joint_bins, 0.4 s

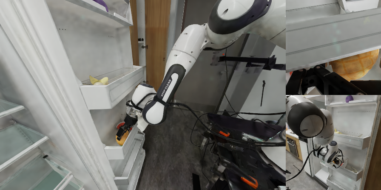R joints -24 57 25 -107 -21 181 11, 684 69 54, 36 27 -89, 0 96 29, 88. Camera 412 369 521, 35 -82 -45, -92 -38 -3

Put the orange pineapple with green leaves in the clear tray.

127 130 130 130 128 125 126 255
